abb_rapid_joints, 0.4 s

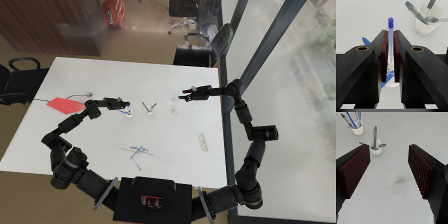R joints -37 47 85 -90 83 84 -17, 609 -88 362, 31 68 -67, 91 -43 -1, 47. L joints 58 49 -73 -102 -54 65 -12, 603 325 172, 51 -41 -76, -63 -77 -1, 6. Camera -91 -42 1367, 48 3 -88, 10 -99 2
T_ROB_R: MoveAbsJ [-37.5,47.2,85.2,-90.1,82.8,84.1,-16.8], vmax, fine, tool0;
T_ROB_R: g_MoveTo 47.1;
T_ROB_L: MoveAbsJ [58.3,48.8,-72.5,-101.6,-53.9,64.8,-12.2], vmax, fine, tool0;
T_ROB_L: g_MoveTo 5.6;

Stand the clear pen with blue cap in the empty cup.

T_ROB_R: MoveAbsJ [-36.8,47.3,85.0,-89.2,82.8,84.5,-17.2], vmax, fine, tool0;
T_ROB_R: g_MoveTo 49.1;
T_ROB_L: MoveAbsJ [58.6,49.1,-72.2,-101.4,-53.4,64.4,-12.1], vmax, fine, tool0;
T_ROB_L: g_MoveTo 0.7;
